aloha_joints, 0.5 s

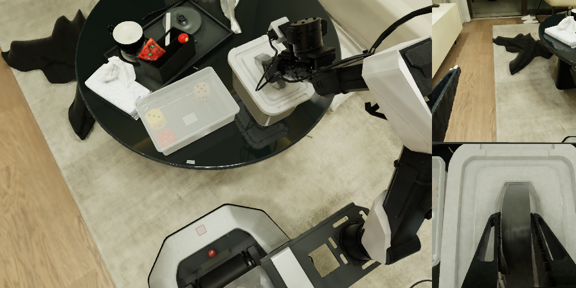R joints -6 119 -62 -17 4 -3, 490 -370 173, 75 -1 -66, -1 -100 -1, 24. L joints 2 1 0 -1 -1 0, 123 328 265, 100 1 -2, 1 -100 -3, 101. Camera 162 -23 742, 32 -18 -93, -49 -87 0
[0.029, 0.015, 0.005, -0.021, -0.011, 0.008, 1.00, -0.096, 2.073, -1.075, -0.289, 0.065, -0.053, 0.24]

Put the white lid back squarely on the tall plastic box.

[0.029, 0.015, 0.005, -0.021, -0.011, 0.008, 1.00, -0.093, 2.084, -1.069, -0.310, 0.060, -0.058, 0.00]
